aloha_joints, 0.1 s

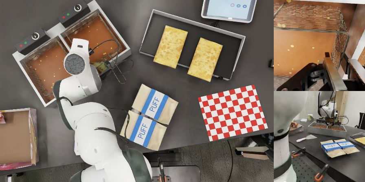R joints 16 52 8 -84 -5 160 -14, 752 319 98, 36 23 -91, -60 80 -4, 25. Camera 451 -1 1072, 13 5 -99, 1 -100 -5
[0.276, 0.903, 0.132, -1.468, -0.082, 2.795, -0.248, 0.28]

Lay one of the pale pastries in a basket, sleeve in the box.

[0.274, 0.898, 0.138, -1.469, -0.080, 2.786, -0.247, 0.27]
